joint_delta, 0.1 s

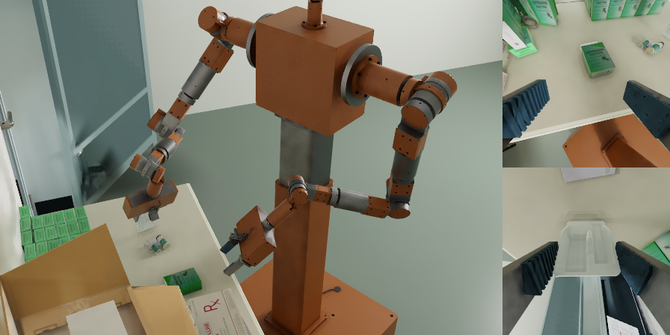R joints 127 -76 -126 -81 6 125 -54, 360 -369 85, -12 -51 -85, 97 -24 0, 59. L joints -71 -101 144 -111 28 61 -7, 357 8 121, 56 -43 -71, -62 -78 -1, 82. Torso joints 229. Base. Camera 1232 911 1303, -61 -56 -56, -68 73 0

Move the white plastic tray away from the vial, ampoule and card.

R465547569439560476493495 L500500500500500500500499 B500500500
